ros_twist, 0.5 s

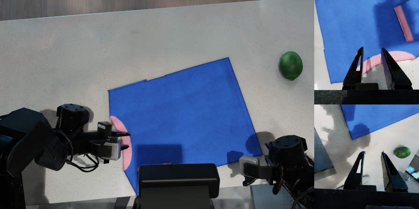R 235 -261 136, 48 4 -87, 87 1 48, 29. L 277 113 78, 14 -79 -60, -93 10 -35, 29. Camera 141 30 1014, 25 0 -97, -1 -100 0

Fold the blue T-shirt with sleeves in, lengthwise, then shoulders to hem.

right_twist: {linear: {x: 0.032, y: -0.030, z: 0.021}, angular: {x: 0.21, y: 0.00, z: -0.15}}
right_gripper: {position: 0.030}
left_twist: {linear: {x: 0.111, y: -0.047, z: -0.008}, angular: {x: 0.28, y: 0.12, z: 0.30}}
left_gripper: {position: 0.030}
